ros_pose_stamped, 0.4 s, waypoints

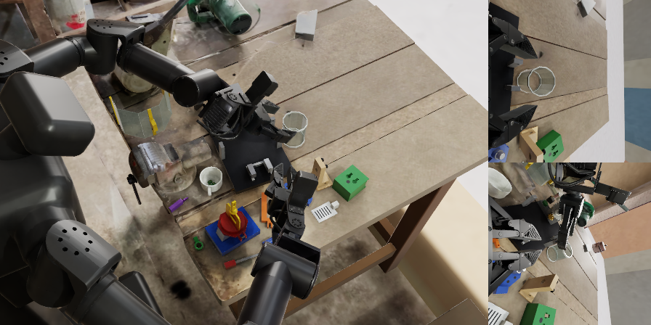R 540 -90 110, 49 79 -38, 75 -60 -28, 19. L 634 49 91, 77 -4 -64, -5 -100 -1, 90. Camera 103 -640 1211, 27 47 -84, 87 -49 0
right_pose: {position: {x: 0.5397, y: -0.0905, z: 0.1104}, orientation: {x: -0.779, y: -0.288, z: -0.440, w: 0.342}}
right_gripper: {position: 0.0190}
left_pose: {position: {x: 0.6342, y: 0.0489, z: 0.0913}, orientation: {x: 0.905, y: -0.027, z: 0.425, w: 0.008}}
left_gripper: {position: 0.0900}

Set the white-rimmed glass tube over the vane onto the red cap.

right_pose: {position: {x: 0.5397, y: -0.0904, z: 0.1104}, orientation: {x: -0.779, y: -0.288, z: -0.440, w: 0.342}}
right_gripper: {position: 0.0196}
left_pose: {position: {x: 0.6784, y: 0.0478, z: 0.0543}, orientation: {x: 0.906, y: -0.016, z: 0.424, w: 0.010}}
left_gripper: {position: 0.0905}
